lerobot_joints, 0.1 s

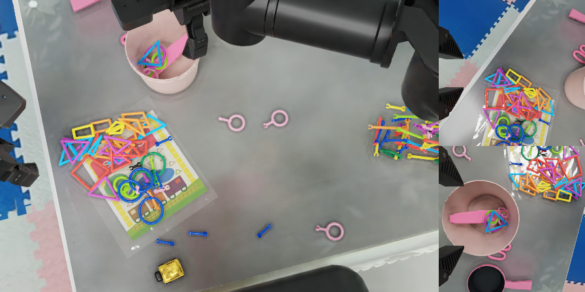R joints -86 -17 94 -72 -17 41 66, 567 -5 178, 6 16 -99, 97 21 9, 84. L joints -102 72 -100 -122 70 77 -15, 404 304 194, 17 -5 -98, -81 -58 -11, 41. Camera 154 27 1110, 20 -5 -98, -25 -97 0
{"right_j1.pos": -85.8, "right_j2.pos": -17.0, "right_j3.pos": 94.3, "right_j4.pos": -71.9, "right_j5.pos": -17.4, "right_j6.pos": 41.4, "right_j7.pos": 65.7, "right_grip.pos": 78, "left_j1.pos": -102.4, "left_j2.pos": 72.0, "left_j3.pos": -100.0, "left_j4.pos": -122.0, "left_j5.pos": 69.6, "left_j6.pos": 77.0, "left_j7.pos": -15.2, "left_grip.pos": 38}

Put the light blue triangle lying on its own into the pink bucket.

{"right_j1.pos": -87.3, "right_j2.pos": -19.3, "right_j3.pos": 94.2, "right_j4.pos": -74.3, "right_j5.pos": -17.6, "right_j6.pos": 41.6, "right_j7.pos": 66.8, "right_grip.pos": 93, "left_j1.pos": -102.4, "left_j2.pos": 72.0, "left_j3.pos": -100.0, "left_j4.pos": -122.0, "left_j5.pos": 69.6, "left_j6.pos": 77.0, "left_j7.pos": -15.2, "left_grip.pos": 39}
